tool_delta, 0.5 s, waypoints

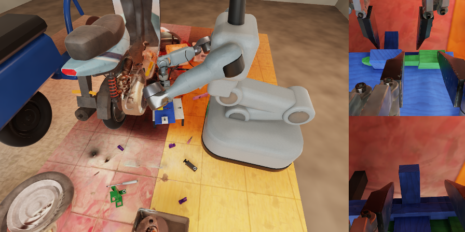R -86 1032 1094, 1 97 -25, 100 1 9, 51. L -57 984 1058, -5 72 70, 100 -2 9, 31. Camera 1126, 0 76 65, 100 0 0

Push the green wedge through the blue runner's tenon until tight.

R500500500500500500501 L498506500499500500498
